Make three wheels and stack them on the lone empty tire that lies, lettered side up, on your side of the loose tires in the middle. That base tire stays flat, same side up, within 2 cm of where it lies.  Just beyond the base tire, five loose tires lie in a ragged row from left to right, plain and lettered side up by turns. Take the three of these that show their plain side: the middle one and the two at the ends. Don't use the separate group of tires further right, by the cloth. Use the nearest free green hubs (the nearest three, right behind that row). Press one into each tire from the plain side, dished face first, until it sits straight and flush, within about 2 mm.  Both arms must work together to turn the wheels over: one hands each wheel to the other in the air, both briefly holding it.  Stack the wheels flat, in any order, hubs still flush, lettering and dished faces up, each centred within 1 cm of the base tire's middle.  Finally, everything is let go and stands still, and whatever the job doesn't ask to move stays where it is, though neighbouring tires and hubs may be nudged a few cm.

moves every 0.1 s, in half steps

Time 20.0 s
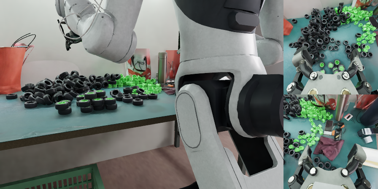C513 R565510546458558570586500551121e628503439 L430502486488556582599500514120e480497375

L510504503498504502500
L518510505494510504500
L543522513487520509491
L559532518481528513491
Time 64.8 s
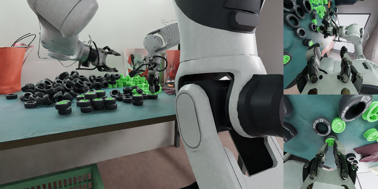C513 R516559494500600500536500593016e587464499 L474518466572529563522404519061e460480356

R500512500
R502508500
hold
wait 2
R500490500
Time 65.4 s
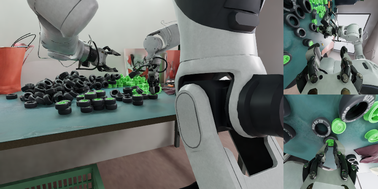C513 R516560494500600500536500593016e587464498 L474518466572529563522404519061e460480356

R500480500
R500482500500502500540
R500490502500502500540
R502506500498500500530
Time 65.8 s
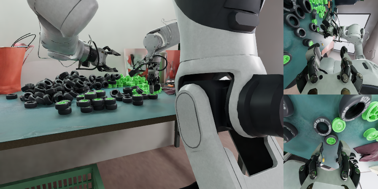C513 R516558494500600500535500594052e587463499 L474518466572529563522404519061e460480356

R502516502500500500511
R502516502
R500514500
R498512500
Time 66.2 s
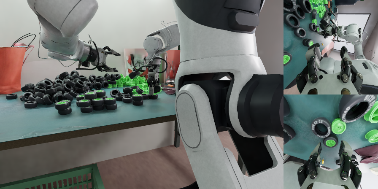C513 R516561494500600500536500593058e587465498 L474518466572529563522404519061e460480356

R500514500
R500514498
R500514498
R500510500
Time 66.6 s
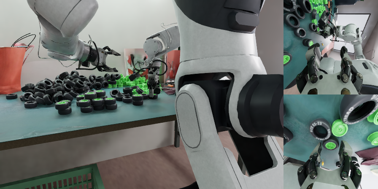C513 R516564494500600500536500593058e586466497 L474518466572529563522404519061e460480356

R500504500
hold
R500500500500500500477
R500500500500500500477
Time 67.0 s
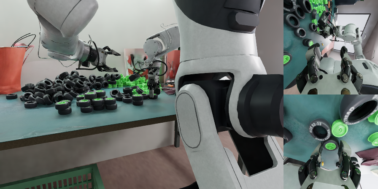C513 R516564494500600500536500593052e586466497 L474518466572529563522404519061e460480356

R500500500500500500484
R500500500500500500484
R500500500500500500484
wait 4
R500488500
R500476500
R500444502
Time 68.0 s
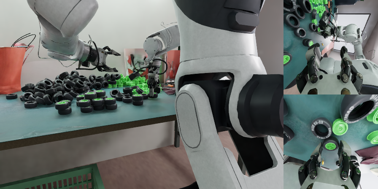C513 R517561493501600500535499594052e588465498 L474518466572529563522404519061e460480356

R500420502 Le488488497
R494412500498492526490 Le484486497
R494418494497482548490
R503438492498480556490
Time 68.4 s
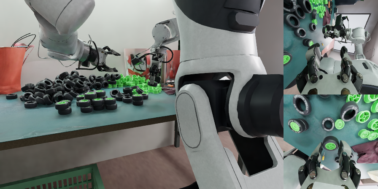C513 R515547493484599499529506595052e599459504 L474518466572529563522404519061e458478356

R501452486498478558490
R507462484498480556490e625522486
R507466486498480554490e617524476
R505466486496480556490 L508500503502502498500e488492505
